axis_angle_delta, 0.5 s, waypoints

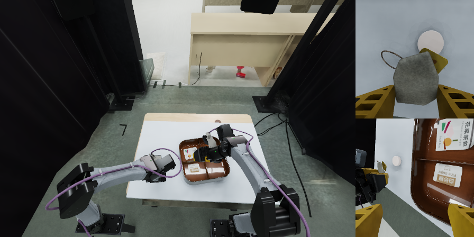R 274 -158 166, 7 63 -77, 23 -77 -60, 69. L 213 65 60, 23 6 -97, 12 -99 -3, 41. Camera -46 -70 870, 63 4 -78, 4 -100 -2

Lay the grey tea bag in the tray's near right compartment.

right position: 0.0 0.0 0.0; rotation: -0.96 -0.18 -0.22 0.1; gripper: 6.8
left position: 0.2 -0.4 1.4; rotation: -0.77 -0.63 0.00 1.9; gripper: 3.7
